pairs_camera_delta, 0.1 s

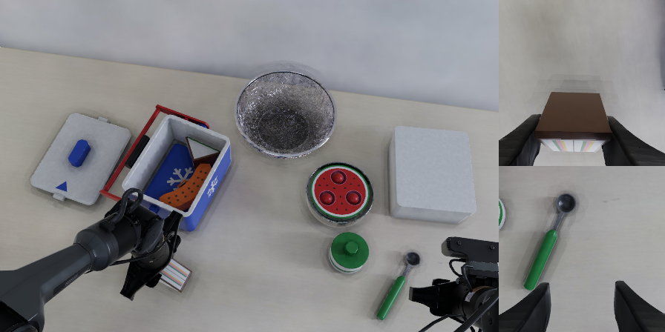R 326 211 810, 5 14 99, 99 15 -7, 46. L -162 179 907, 0 44 90, 46 -80 39, 44. Camera 963, 0 -46 -89

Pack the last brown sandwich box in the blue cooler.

R: rotation rx=+0.0 ry=+0.0 rz=-0.1 grip=-1 | L: position x=-4 y=-37 z=-20 rotation rx=+3.4 ry=+3.0 rz=+11.5 grip=-6
